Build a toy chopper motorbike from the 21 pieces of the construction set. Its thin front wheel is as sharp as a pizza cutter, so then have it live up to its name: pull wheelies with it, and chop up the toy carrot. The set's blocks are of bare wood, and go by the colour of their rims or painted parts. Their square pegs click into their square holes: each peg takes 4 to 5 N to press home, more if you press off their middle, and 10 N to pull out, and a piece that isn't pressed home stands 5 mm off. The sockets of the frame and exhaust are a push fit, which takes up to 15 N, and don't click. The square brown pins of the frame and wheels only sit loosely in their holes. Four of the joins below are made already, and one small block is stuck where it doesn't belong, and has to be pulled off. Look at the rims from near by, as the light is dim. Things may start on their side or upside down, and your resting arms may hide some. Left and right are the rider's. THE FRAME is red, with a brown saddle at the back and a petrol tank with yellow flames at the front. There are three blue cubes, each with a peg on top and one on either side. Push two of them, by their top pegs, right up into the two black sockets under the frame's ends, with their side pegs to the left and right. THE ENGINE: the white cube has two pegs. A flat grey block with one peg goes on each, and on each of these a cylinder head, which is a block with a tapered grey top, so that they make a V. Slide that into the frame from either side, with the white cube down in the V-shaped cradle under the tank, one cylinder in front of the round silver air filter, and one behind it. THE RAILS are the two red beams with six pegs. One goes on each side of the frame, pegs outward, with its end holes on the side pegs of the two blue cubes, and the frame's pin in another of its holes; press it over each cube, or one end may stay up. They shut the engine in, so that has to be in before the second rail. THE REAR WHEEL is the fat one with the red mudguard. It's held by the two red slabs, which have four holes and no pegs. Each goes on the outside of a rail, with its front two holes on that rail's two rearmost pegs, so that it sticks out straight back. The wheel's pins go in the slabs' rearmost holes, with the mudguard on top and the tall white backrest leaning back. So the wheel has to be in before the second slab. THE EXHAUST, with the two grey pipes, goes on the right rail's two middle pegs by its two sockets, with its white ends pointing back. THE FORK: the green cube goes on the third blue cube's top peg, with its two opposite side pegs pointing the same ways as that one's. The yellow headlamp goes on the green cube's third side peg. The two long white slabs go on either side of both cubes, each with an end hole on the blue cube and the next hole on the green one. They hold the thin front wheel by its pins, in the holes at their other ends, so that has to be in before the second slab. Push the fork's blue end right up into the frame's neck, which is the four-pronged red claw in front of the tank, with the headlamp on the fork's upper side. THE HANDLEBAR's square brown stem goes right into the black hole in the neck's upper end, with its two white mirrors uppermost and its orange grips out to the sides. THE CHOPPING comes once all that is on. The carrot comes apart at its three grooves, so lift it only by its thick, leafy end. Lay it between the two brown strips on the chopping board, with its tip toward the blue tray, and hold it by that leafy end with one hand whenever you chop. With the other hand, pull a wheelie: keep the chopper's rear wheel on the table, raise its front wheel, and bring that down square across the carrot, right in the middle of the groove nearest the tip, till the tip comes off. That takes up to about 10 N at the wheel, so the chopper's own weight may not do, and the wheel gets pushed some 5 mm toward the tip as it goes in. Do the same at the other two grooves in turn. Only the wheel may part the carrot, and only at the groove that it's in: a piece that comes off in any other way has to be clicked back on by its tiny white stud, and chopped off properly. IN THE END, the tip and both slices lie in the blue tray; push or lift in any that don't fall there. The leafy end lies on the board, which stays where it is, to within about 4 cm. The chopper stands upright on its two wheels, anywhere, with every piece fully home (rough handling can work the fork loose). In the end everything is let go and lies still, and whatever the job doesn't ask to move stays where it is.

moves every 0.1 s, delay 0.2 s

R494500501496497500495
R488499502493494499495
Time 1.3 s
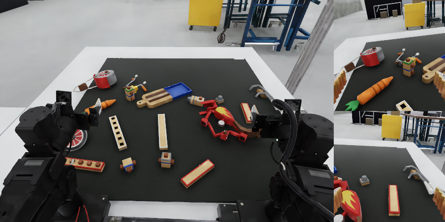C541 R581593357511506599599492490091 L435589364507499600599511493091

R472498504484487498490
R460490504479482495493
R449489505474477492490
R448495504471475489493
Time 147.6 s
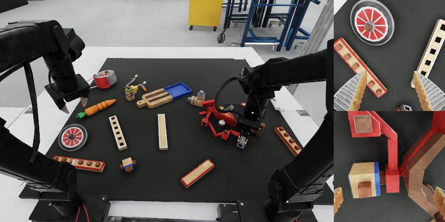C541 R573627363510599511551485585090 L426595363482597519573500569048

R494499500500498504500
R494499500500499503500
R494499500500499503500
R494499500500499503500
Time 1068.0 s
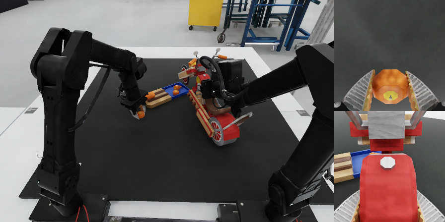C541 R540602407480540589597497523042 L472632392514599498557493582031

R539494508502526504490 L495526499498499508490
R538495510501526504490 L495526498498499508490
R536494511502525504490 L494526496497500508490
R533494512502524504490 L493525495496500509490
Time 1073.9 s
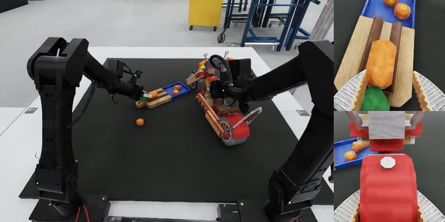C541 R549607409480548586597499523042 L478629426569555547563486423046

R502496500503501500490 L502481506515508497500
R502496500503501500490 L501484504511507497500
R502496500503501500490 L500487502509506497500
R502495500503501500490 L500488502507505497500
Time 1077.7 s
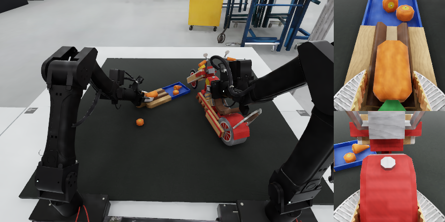C541 R549606409481546587597498523042 L479635430573546550557498418046

R500529493491501497490 L506495505503501499500
R500529493491501497490 L507495505503501499500
R500532492490500497490 L506495505503501499500
R501532492489500497490 L505495505
R500534491489500497490 L504495504
R500534491489500497490 L503495504
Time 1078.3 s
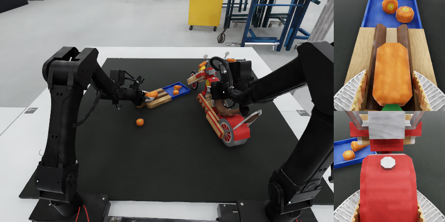C541 R550607408481547586597497523042 L480635430574546550557499418046

R500536490488500497490 L503495504
R500537489487500497490 L503495503
R500538489487500497490 L503495503
R500538489487500497490 L503495504
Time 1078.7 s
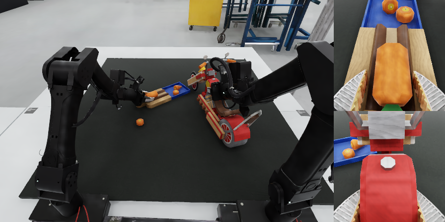C541 R550608408481547586597497523042 L480635430574546550557499418046

R500538489487500497490 L503495503
R500538489487500497490 L503495503
R500538489487500497490 L503495504
R501535489488500497490 L503495504
R502532489488501497490 L503495503
R503531488488501497490 L503495504
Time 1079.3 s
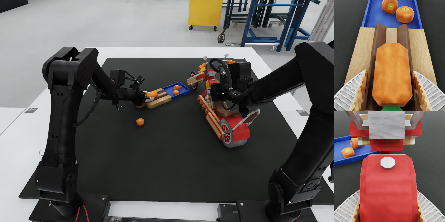C541 R550609408481547586597497523042 L480635430574546550557499418046

R503532488488501497490 L503495503
R503532488487501497490 L503495503
R503531488488501497490 L503495503
R503532488487501497490 L503495503
R503532488487501497490 L503495503
R503532488487501497490 L503495503
R503532488487501497490 L503495503
R503532488487501497490 L501496502
R503531488488501497490 L499497501
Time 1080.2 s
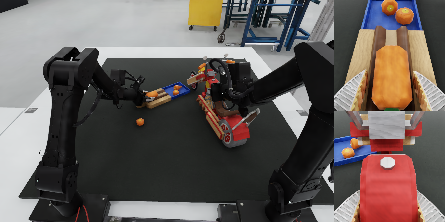C541 R550609408481547586597497523042 L481634431574545550556499417046

R503531488487501497490 L498498501
R504530487487501497490 L498499501
R504531487487501497490 L498499501
R504531486487501497490 L498499500
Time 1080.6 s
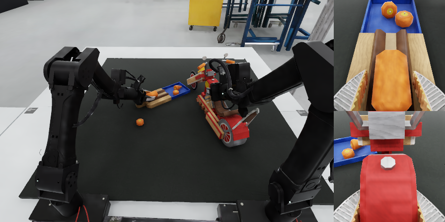C541 R549609409481547586597497523042 L481634431574545550556500417046

R504530486487501497490
R504531486487501497490 L498500500
R504531486487501497490 L498500500
R504531486487501497490 L498500500
R504531486487501497490
R504530486487501497490
R504530486487501497490
R504526488489501498490
R503522489490501498490
R503518491492501498490
R502515493493500498490
R502511495495500499490
R501507496496500499490
R501503498498500500490
R500500500500500500490
L500500499500500500460
L500500499500500500460
L500500499500500500467
L500500499500500500468
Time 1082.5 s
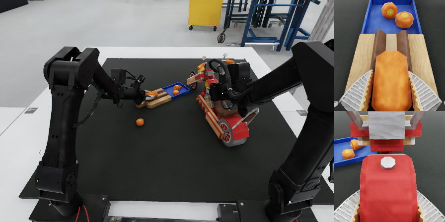C541 R549609409481546587597497523042 L481634431574544550556500417034

L500500499500500500468
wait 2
R501500499499500500521
R501500499499500500521
R501500499499500500519
hold
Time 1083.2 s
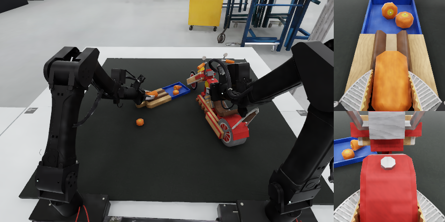C541 R549609409481546587597496523052 L481634431574544550556500417034

hold
R498500498
R498500498 L500496499
R498500498 L500492499
L500483499
R499500499 L500474498498500500490
L499467495492497498490
R498500498 L498461492487495497490
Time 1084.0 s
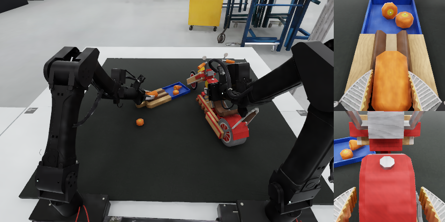C541 R550609409482546587597496522062 L481634431574545550556499417034

R498500498 L496464487478490495490
R498500498 L494473482470486494490
R499500498 L493481478462482494490
R498500498 L491485476458479495490
